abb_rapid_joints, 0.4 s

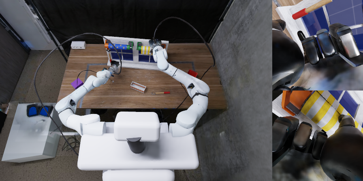R joints 8 -40 -68 -105 -43 -44 49, 718 -98 299, 29 -1 -96, -95 9 -29, 41, tips -25 -136 245, -24 -190 246, -5 -142 145, 20 -138 143, 37 -147 131. L joints 17 59 57 -103 103 -18 -15, 671 246 120, 68 51 -52, 62 -78 5, 31, tips -43 146 231, -43 187 229, -20 155 132, 0 156 130, 15 166 116. Camera -180 -10 1308, 46 2 -89, 2 -100 -2
T_ROB_R: MoveAbsJ [8.5,-39.8,-67.8,-104.8,-43.0,-44.3,48.9], vmax, fine, tool0;
T_ROB_R: g_MoveTo 41.0;
T_ROB_R: Set_thumb [-25.0,-136.2,245.3];
T_ROB_R: Set_index [-24.3,-189.9,246.1];
T_ROB_R: Set_middle [-5.0,-142.1,144.8];
T_ROB_R: Set_ring [20.4,-138.0,143.3];
T_ROB_R: Set_little [36.7,-147.4,131.1];
T_ROB_L: MoveAbsJ [17.5,59.3,56.6,-102.7,102.7,-18.3,-14.6], vmax, fine, tool0;
T_ROB_L: g_MoveTo 31.5;
T_ROB_L: Set_thumb [-43.2,145.8,230.9];
T_ROB_L: Set_index [-42.6,186.9,228.6];
T_ROB_L: Set_middle [-19.7,154.6,132.4];
T_ROB_L: Set_ring [0.2,155.6,130.2];
T_ROB_L: Set_little [14.8,166.0,116.0];

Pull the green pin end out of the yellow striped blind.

T_ROB_R: MoveAbsJ [8.6,-39.4,-67.9,-104.8,-43.0,-44.2,49.0], vmax, fine, tool0;
T_ROB_R: g_MoveTo 15.3;
T_ROB_R: Set_thumb [-25.1,-136.0,245.4];
T_ROB_R: Set_ring [20.5,-137.9,143.5];
T_ROB_L: g_MoveTo 33.8;
T_ROB_L: Set_thumb [-43.0,146.4,230.7];
T_ROB_L: Set_index [-42.4,186.2,228.4];
